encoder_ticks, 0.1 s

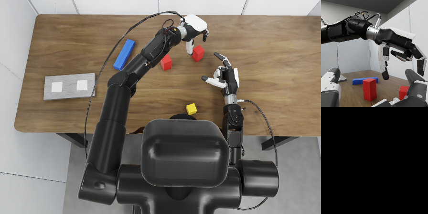R joints 1 -4 -1 -13 14 14 3, 447 -169 128, 48 80 37, 87 -49 -6, 105, tips -4 73 186, -4 199 180, -14 122 115, -33 124 111, -52 127 109. L joints -62 2 -43 46 28 0 -32, 555 -127 107, -19 -24 -95, 70 -71 4, 70, tips 9 95 185, 8 184 179, 17 124 114, 36 124 110, 55 127 108. Camera -38 35 1065, 32 0 -95, -3 -100 -2
2055,2006,2036,1903,2213,2203,2081,105,-4,73,186,-4,199,180,-14,122,115,-33,124,111,-52,127,109,1342,2070,1561,2566,2364,2046,1686,70,9,95,185,8,184,179,17,124,114,36,124,110,55,127,108

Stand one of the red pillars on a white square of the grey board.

2055,2006,2036,1903,2213,2203,2081,105,-4,73,186,-4,199,180,-14,122,115,-33,124,111,-52,127,109,1316,2046,1548,2631,2371,2014,1693,70,9,95,185,8,184,179,17,124,114,36,124,110,55,127,108
